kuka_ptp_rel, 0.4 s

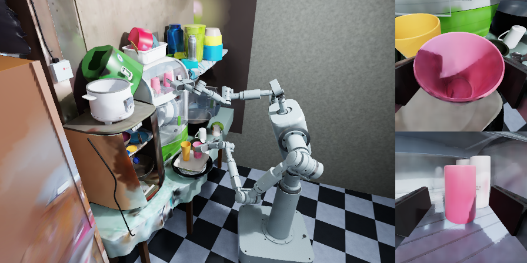R joints 11 82 47 -71 -34 91 55, 878 -387 630, 71 -70 3, -70 -71 -3, 82. L joints -140 -97 155 -96 3 60 -29, 648 -121 207, 59 -61 -53, -72 -69 1, 76. Base. Camera 461 1327 1238, 11 -85 -52, -99 -13 0

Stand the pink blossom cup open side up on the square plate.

R: GRIP(80.9)
L: PTP_REL {A1 4.44, A2 -1.22, A3 -1.72, A4 0.46, A5 2.20, A6 -1.06, A7 3.82}
L: GRIP(72.5)
